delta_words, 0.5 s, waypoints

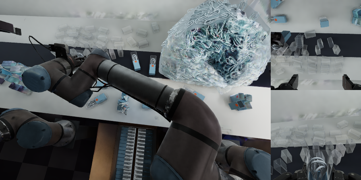R -321 525 357, -2 70 71, 99 13 -10, 42. L -505 334 356, 6 88 48, -99 0 11, 87. Camera 754, -5 95 31, 100 6 0

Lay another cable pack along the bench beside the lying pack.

R right 140 down 64 away 49 tipnear 16 cw 15 tipleft 14 close 14 L open 1
